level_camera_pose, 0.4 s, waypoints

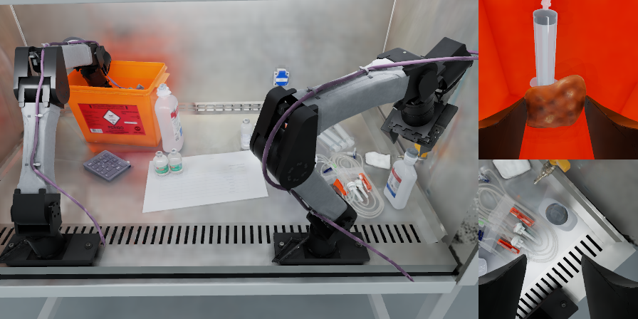R 374 461 602, 46 76 46, 71 0 -70, 58. L -449 633 976, 14 97 17, -9 18 -98, 59. Camera 681, 0 64 76, 100 1 0
R593615400546576546571500430058 L388658494514597517491518402059

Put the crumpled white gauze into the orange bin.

R593615400546576547571500430058 L388657494515597517491518402052
